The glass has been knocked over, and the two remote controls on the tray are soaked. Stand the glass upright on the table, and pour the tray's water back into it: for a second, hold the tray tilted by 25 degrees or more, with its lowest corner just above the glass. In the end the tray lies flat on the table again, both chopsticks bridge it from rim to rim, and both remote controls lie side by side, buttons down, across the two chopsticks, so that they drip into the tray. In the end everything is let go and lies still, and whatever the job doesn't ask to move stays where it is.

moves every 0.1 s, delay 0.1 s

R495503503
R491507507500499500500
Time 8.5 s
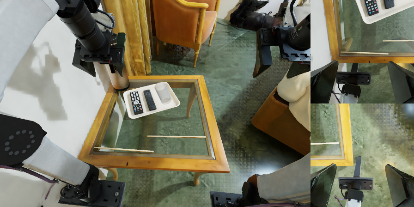C547 R581566335504587549599501488087 L460567346503589546600501492087

R479517515500497500500
R467524523501496500500
R456530532502496499500
R452531539504497499500
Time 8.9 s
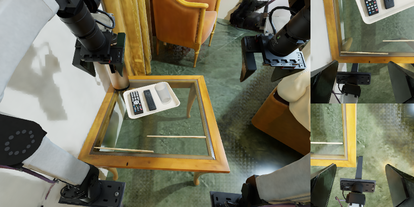C547 R573573339500589546600502495087 L460567346503589546600501492087

R451532544505498499500
R452537548504498499500
R451539549504498499500
R450539549504498499500
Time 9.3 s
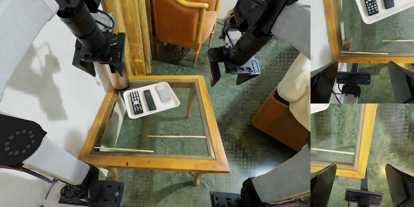C547 R555585351496589546600502505087 L460567346503589546600501492087

R449538548505498499500
R449538548505498499500
R448538547505498499500
R447536547505497500500
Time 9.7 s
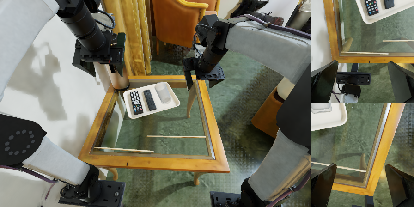C547 R539600363494589545599501512087 L460567346503589546600501492087

R446531550506496500500
R444527552508496501500
R446525551507496501500
R447527546506496501500
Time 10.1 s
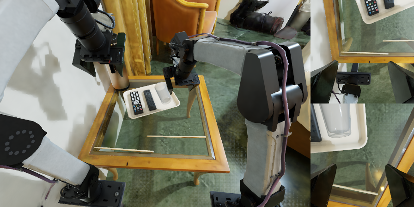C547 R522615377491589545598500519087 L460567346503589546600501492087

R457522538505497500500
R465518530504498500500
R480507518503500500500
R490500511503501500500
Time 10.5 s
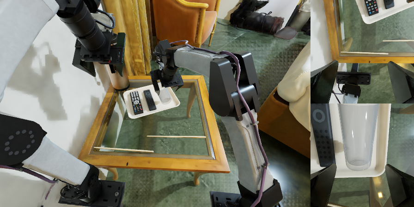C547 R508624387488588547597500525087 L460567346503589546600501492087

R497496505
R497496505502502499500
R498496505502502499500
R498496505
R498499502
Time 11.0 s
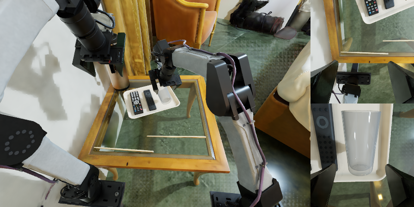C547 R507624389488587548597500525087 L460567346503589546600501492087

R498503500
R499504498
R500503498
R501501498
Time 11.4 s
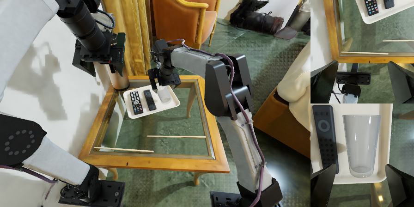C547 R506624390489586549597499524087 L460567346503589546600501492087

R502500498
R502500499
hold
hold
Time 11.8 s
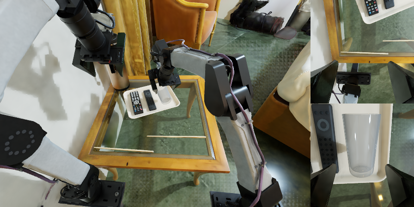C547 R507624390489587549597499524087 L460567346503589546600501492087

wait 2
R500503501
R500507501
R500518502501500501500
R500528503
R501536503
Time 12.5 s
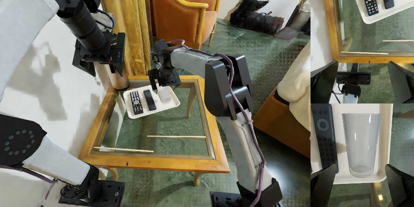C547 R507626390489587549597499524087 L460567346503589546600501492087

R500536505502500501500
R499528507503500502500
R499521506503500502500
R499513506503500502500
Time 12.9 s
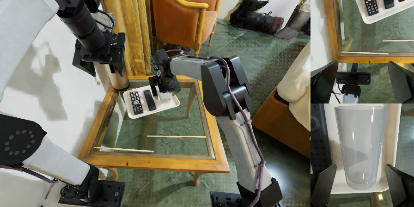C547 R507635389490587548597499524087 L460567346503589546600501492087

R499508504503500502500
R500507503
R501508501
R501506501501500501460
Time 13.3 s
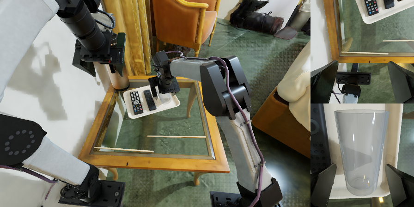C547 R506636390489586550597499524087 L460567346503589546600501492087

R501506500500499501460
R500504500500499500469
R500504499500499500481
R500503499500499501481
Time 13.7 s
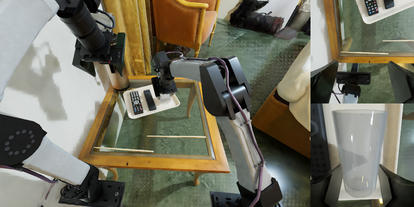C547 R506636391489586551597499523060 L460567346503589546600501492087

R500503498499499501481
R501499496
R502495495
R502481495
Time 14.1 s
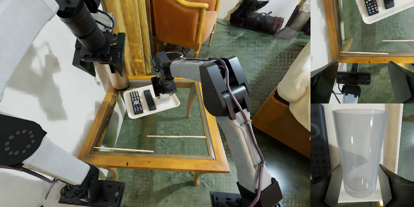C547 R506636391488585552597499523060 L460567346503589546600501492087

R503468494 L501501500
R505451490 L505505504496500495500
R506436488 L509509508493499491500
R507427483505497503490 L518518516486498483500
R508420477510495506490 L527523521481498476500
